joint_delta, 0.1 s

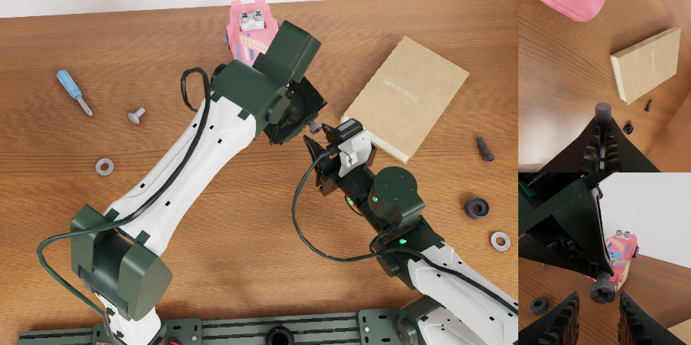R joints 25 65 18 38 -6 0, 317 -78 211, 85 51 -14, 51 -86 0, 37. L joints -38 109 103 -57 9 -72, 351 -58 220, 27 -41 -87, 46 -74 49, 10. Camera 16 28 886, 33 -1 -94, -5 -100 -1

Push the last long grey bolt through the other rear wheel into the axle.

R497502511500499503499 L500500500500500500494
